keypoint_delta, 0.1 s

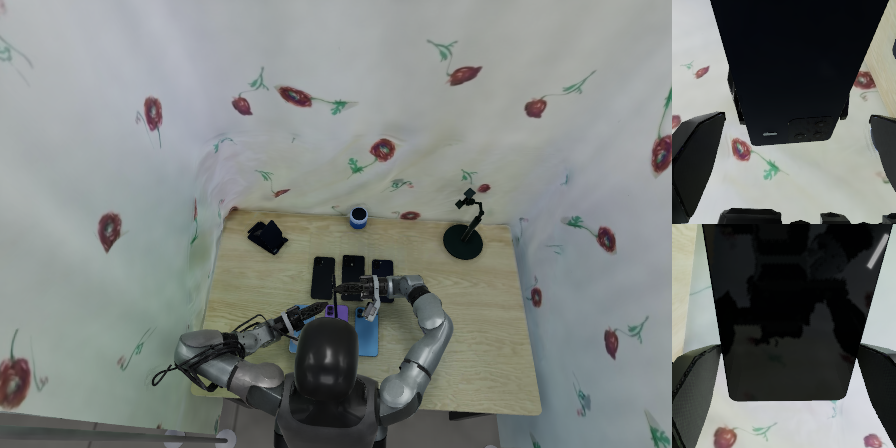R 19 1019 365, -100 -1 -6, 3 -96 -28, 73. L -20 1028 323, 89 -1 46, -13 96 26, 81. Camera 1206, 1 87 48, 100 -1 0

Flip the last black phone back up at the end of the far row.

R500500500501460488499540511 L501500498502504499502496496
